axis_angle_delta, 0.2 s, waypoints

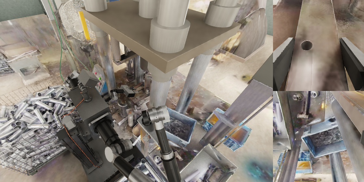R 179 -488 547, 29 1 -96, -1 100 1, 82. L 495 94 218, 87 -3 -50, -3 -100 1, 38. Camera -87 -676 1238, 42 54 -73, 79 -61 0

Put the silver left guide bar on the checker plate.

right rotation: 0.99 0.11 0.00 0.1; gripper: 8.2
left position: 0.1 0.1 3.4; rotation: 0.00 -1.00 0.01 5.6; gripper: 0.0
